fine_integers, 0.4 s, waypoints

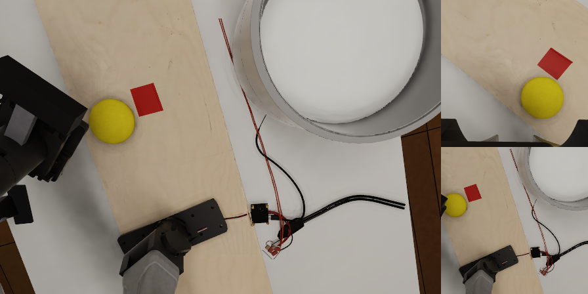R 246 65 86, 23 -25 -94, -86 -50 -8, 45. Camera 220 -187 555, -18 7 -98, -39 -92 1
24650,6480,8644,25913,-15118,5080,4479

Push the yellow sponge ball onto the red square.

22421,7164,5708,24832,-16523,3313,4488
